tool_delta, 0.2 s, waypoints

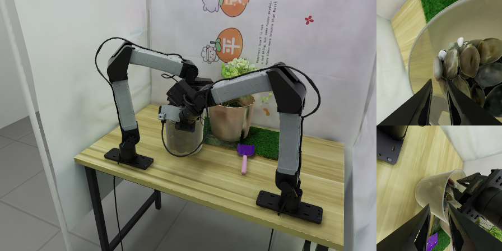R -26 519 987, -25 67 70, 10 -70 70, 35. L -47 543 1104, -23 87 44, 69 46 -56, 28. Camera 676, 0 47 88, 100 0 0

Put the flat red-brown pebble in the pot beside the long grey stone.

R503503514500500501499 L495497517501499502499
